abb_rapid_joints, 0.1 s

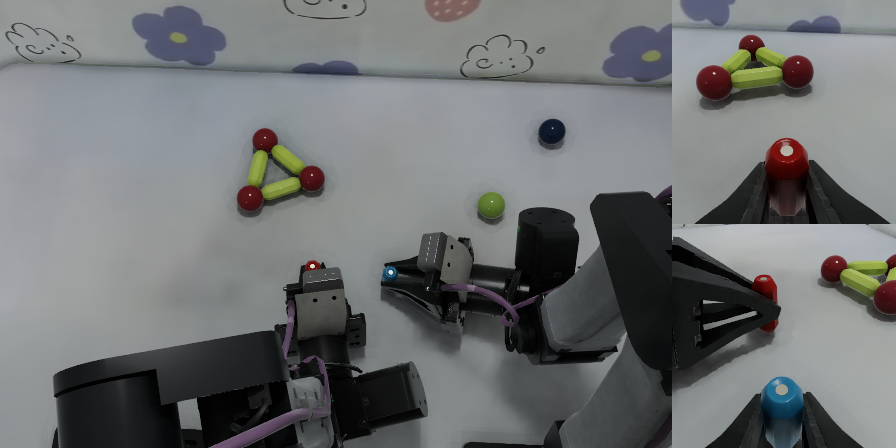R joints 6 112 14 52 -67 -44, 221 -52 34, 17 94 -28, 98 -19 -1, 18. L joints -74 110 26 12 -73 -70, 219 47 37, 95 17 -28, 17 -98 -2, 18. Camera 48 1 721, 33 3 -94, 4 -100 -2
T_ROB_R: MoveAbsJ [5.7,112.2,13.6,51.7,-67.1,-43.8], vmax, fine, tool0;
T_ROB_R: g_MoveTo 17.7;
T_ROB_L: MoveAbsJ [-74.3,110.5,26.3,12.4,-73.0,-70.1], vmax, fine, tool0;
T_ROB_L: g_MoveTo 17.6;

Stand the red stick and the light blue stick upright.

T_ROB_R: MoveAbsJ [5.7,111.6,14.3,51.8,-68.0,-43.2], vmax, fine, tool0;
T_ROB_R: g_MoveTo 0.0;
T_ROB_L: MoveAbsJ [-74.3,110.3,27.0,11.9,-73.4,-70.8], vmax, fine, tool0;
T_ROB_L: g_MoveTo 0.0;
